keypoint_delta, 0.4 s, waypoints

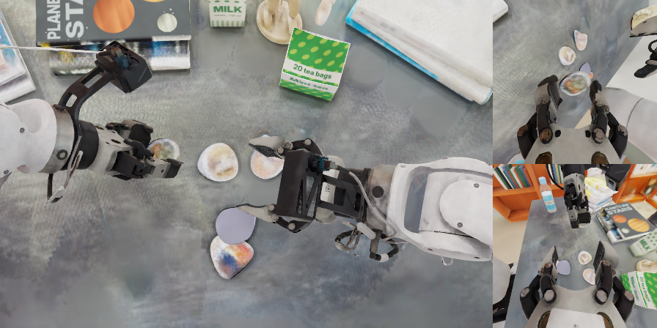R 2 736 96, -94 30 18, 19 -1 98, 71. L -115 784 128, 64 77 1, 66 -54 -52, 56. Camera 913, 0 99 15, 100 0 0

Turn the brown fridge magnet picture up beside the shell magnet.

R501503490510537513536553515 L545530506404578510417516507
